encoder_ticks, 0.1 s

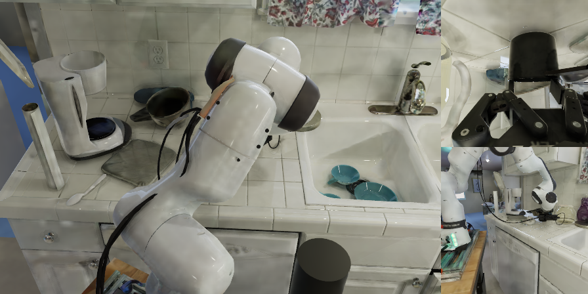R joints -18 43 33 -107 77 144 -136, 652 282 259, 24 85 -47, -96 27 0, 60. Camera -381 -305 1095, 69 37 -62, 48 -88 0
1848,2538,2420,833,2919,3683,496,60

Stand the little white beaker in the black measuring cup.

1863,2490,2411,818,2888,3692,573,60
